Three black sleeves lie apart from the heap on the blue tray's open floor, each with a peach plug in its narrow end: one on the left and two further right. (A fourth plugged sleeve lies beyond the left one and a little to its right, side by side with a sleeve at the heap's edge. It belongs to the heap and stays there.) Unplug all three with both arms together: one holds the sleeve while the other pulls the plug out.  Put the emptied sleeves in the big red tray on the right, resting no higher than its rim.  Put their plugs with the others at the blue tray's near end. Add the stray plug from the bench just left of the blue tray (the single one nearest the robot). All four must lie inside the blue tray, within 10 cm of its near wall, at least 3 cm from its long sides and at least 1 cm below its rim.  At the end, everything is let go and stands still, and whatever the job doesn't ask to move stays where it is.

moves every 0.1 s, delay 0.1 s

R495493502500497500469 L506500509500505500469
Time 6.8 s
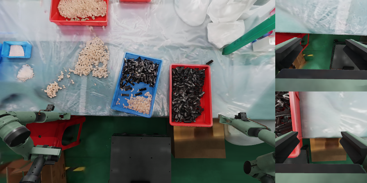C583 R621687239499596527600502496077e637668178 L393686241499600497600501497077e377660201

R488485505501494501469 L510501516500509500469
R467486513501486501478 L521502532501517500478
R448491520501479501500 L530503545501524500500e495475527
R440495522501475502506e485491526 L534502550501527500505e499470532
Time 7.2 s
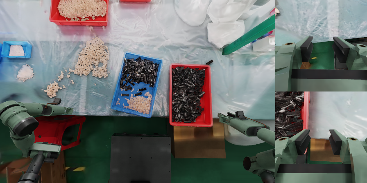C583 R610682243494596527599502515044e634666185 L403687255499600498596500472043e378655208

R437497523501473502500e485490524 L534502552501528500500
R437498523501473501500 L535503551500527500500
R437498523501473502500 L537503551500527499500
R437497523502473502500 L534505547501524499500
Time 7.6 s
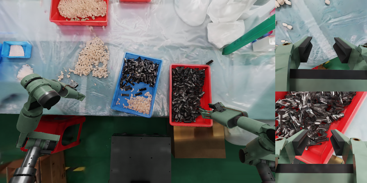C583 R584682253482596523584503554045e626662195 L418688277499600499575500433044e383642220

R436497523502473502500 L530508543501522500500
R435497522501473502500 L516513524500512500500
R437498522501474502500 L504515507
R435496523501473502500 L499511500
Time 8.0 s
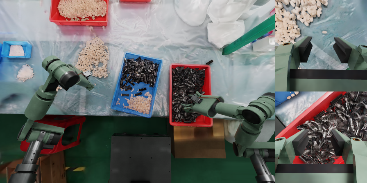C583 R558683263473595515556503583045e614655206 L426693289499600500560501420044e390635227

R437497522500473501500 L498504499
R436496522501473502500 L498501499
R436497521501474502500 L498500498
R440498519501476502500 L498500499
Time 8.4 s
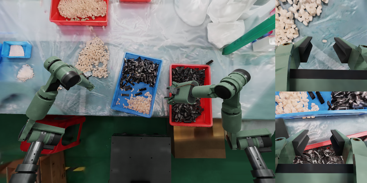C583 R533683273468595504518502598045e600644216 L426694289499600500560500420044e389636227

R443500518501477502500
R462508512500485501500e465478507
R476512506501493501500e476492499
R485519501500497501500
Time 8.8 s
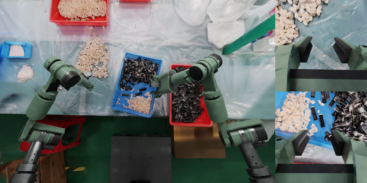C583 R516688279467594497494501600045e587635221 L426694289499600500560500420044e389636226

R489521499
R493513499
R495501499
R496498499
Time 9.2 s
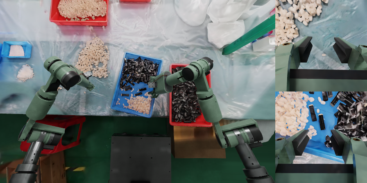C583 R515693279468595496494502600045e585635220 L426694289499600500560500420044e389636226

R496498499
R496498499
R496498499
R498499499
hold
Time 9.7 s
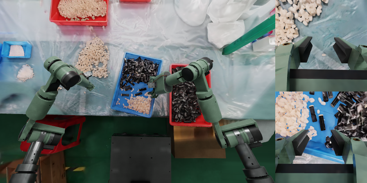C583 R515693278467594496493501600045e584635220 L426694289499600500560500420044e389636226

hold
R493502503500499500484 L493501493500501500481
R488505507500499500484 L486502488500500500481
R487511505500500500489 L478506480500500500487
R488515503 L471509472
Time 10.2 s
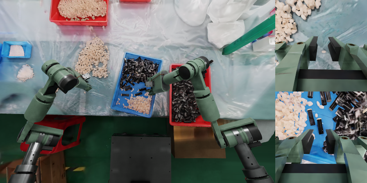C583 R510696280467594496493501600026e581633220 L420696282499600500559501419022e383640222

R493515500 L474514476
R496512499 L480516483
R498506499e493502496 L491515491
Re494501497 L500513497
